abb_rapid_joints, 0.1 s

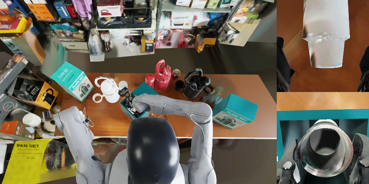R joints 19 -80 -17 -90 19 33 44, 453 99 218, 36 34 -87, 70 -72 0, 72. L joints -21 -61 101 -111 -93 -7 59, 352 502 43, 62 44 -65, 58 -82 0, 100. Camera 54 25 1272, 41 2 -91, 1 -100 -1
T_ROB_R: MoveAbsJ [19.3,-79.9,-17.3,-90.1,19.2,32.7,44.1], vmax, fine, tool0;
T_ROB_R: g_MoveTo 72.1;
T_ROB_L: MoveAbsJ [-20.9,-61.1,100.6,-110.8,-92.6,-6.7,59.2], vmax, fine, tool0;
T_ROB_L: g_MoveTo 99.7;

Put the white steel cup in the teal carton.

T_ROB_R: MoveAbsJ [18.2,-80.2,-18.0,-89.8,18.7,32.6,43.2], vmax, fine, tool0;
T_ROB_R: g_MoveTo 31.1;
T_ROB_L: MoveAbsJ [-19.5,-61.1,99.6,-109.8,-92.9,-6.7,59.5], vmax, fine, tool0;
